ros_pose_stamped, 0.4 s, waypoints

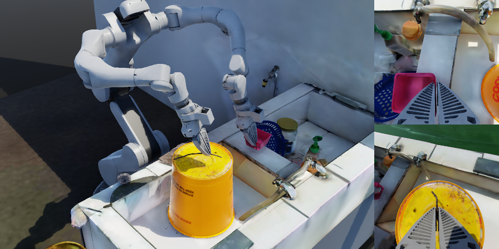R 621 -108 192, 32 26 -91, 37 -92 -13, 4. L 602 217 67, 22 24 -95, 18 -96 -21, 3. Camera 1535 -1038 1218, -61 55 -56, 67 74 0
right_pose: {position: {x: 0.6213, y: -0.1084, z: 0.1924}, orientation: {x: -0.962, y: -0.176, z: -0.182, w: 0.099}}
right_gripper: {position: 0.0039}
left_pose: {position: {x: 0.6019, y: 0.2168, z: 0.0673}, orientation: {x: -0.983, y: -0.077, z: -0.120, w: 0.114}}
left_gripper: {position: 0.0032}

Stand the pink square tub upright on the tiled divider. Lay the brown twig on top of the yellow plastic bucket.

right_pose: {position: {x: 0.6214, y: -0.0968, z: 0.1805}, orientation: {x: -0.961, y: -0.182, z: -0.182, w: 0.097}}
right_gripper: {position: 0.0000}
left_pose: {position: {x: 0.6044, y: 0.2043, z: 0.0595}, orientation: {x: -0.983, y: -0.076, z: -0.125, w: 0.111}}
left_gripper: {position: 0.0000}
